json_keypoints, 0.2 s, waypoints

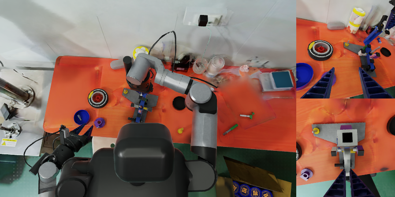R 402 -5 228, 4 0 -100, -26 -97 -1, 10. L 231 275 215, 83 -43 -36, -30 -89 35, 49. Camera 41 -34 1244, 31 0 -95, -1 -100 0
{"right": {"points": [396.8, -4.4, 347.5, 405.7, 9.5, 227.7, 397.9, -19.3, 227.5]}, "left": {"points": [131.3, 326.2, 258.6, 220.2, 244.2, 227.3, 241.3, 305.7, 203.1]}}

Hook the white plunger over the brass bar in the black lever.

{"right": {"points": [398.8, -5.1, 346.5, 406.5, 4.0, 226.7, 401.2, -15.3, 226.5]}, "left": {"points": [131.3, 326.0, 258.6, 220.2, 243.8, 227.5, 241.5, 305.7, 203.1]}}
